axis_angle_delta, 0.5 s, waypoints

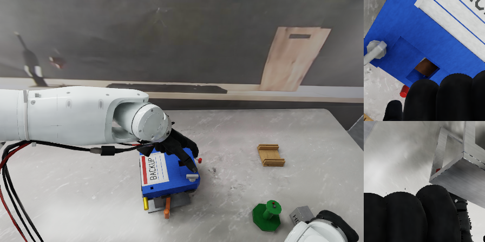R 294 -414 55, 40 12 -91, -17 98 6, 37, tips -3 -124 188, 9 -168 193, 2 -129 114, 45 -151 89, 21 -128 75. L 421 -8 195, -57 -31 -76, 82 -10 -57, 93, tips -75 93 204, -67 209 193, -16 130 115, -2 131 104, 11 127 98. Camera 86 -10 711, 72 0 -70, 1 -100 1

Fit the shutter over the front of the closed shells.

right position: 3.0 0.0 3.6; rotation: 0.75 -0.57 0.33 13.9; gripper: 1.9; thumb: 0.0 0.0 0.0; middle: 0.0 0.0 0.0
left position: 0.0 0.0 0.0; rotation: -0.13 0.78 -0.61 0.1; gripper: 9.5; thumb: 0.1 0.1 0.0; index: 0.1 0.0 0.0; little: 0.0 0.0 0.0
